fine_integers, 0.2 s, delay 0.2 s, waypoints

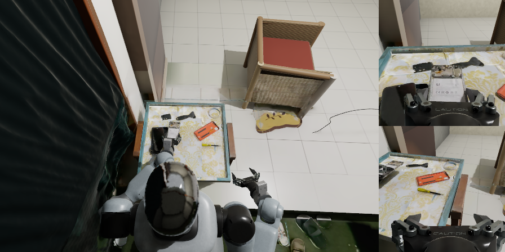R 295 -315 169, 78 23 -58, 27 -96 -2, 101. L 567 72 68, 85 -7 -52, -8 -100 0, 75. Camera -92 -42 1332, 49 1 -87, 2 -100 0
29536,-31451,16928,-26487,-3521,-13543,10100,56716,7236,6765,27052,-1030,15114,7452

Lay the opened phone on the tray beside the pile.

29536,-31452,16928,-26487,-3521,-13543,10100,58035,2258,3660,26978,-1311,15087,3314
